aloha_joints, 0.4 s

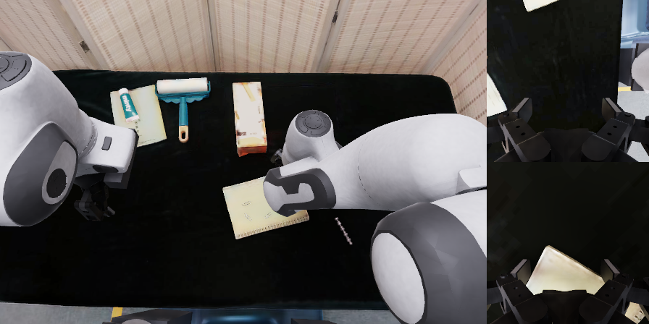R joints 4 22 10 -140 -12 161 19, 459 -122 7, 0 -1 -100, -64 -77 1, 85. L joints -1 -40 1 -154 1 111 45, 317 255 289, -6 1 -100, -100 0 6, 85. Camera 152 -9 867, 38 3 -92, 7 -100 -1
[-0.009, -0.694, 0.012, -2.696, 0.013, 1.943, 0.786, 1.00, 0.067, 0.387, 0.166, -2.446, -0.212, 2.814, 0.340, 1.00]

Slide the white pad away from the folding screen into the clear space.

[-0.009, -0.694, 0.012, -2.696, 0.013, 1.943, 0.786, 1.00, 0.147, 0.346, 0.173, -2.506, -0.188, 2.840, 0.496, 1.00]
